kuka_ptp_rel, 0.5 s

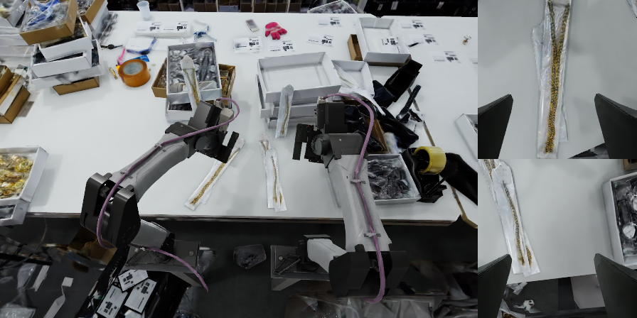R joints 4 66 67 -56 5 8, 269 -221 206, 58 -5 -81, -10 -100 -1, 86. L joints -26 82 63 -36 0 -1, 313 82 139, 53 -25 -81, -42 -91 0, 87. Camera -153 -22 878, 51 3 -86, 5 -100 0

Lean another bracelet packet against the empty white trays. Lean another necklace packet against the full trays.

R: PTP_REL {A1 10.89, A2 3.08, A3 -3.09, A4 6.34, A5 3.82, A6 5.22}
R: GRIP(87.0)
L: PTP_REL {A1 0.76, A2 -0.07, A3 0.30, A4 -1.02, A5 0.73, A6 1.04}
L: GRIP(87.0)
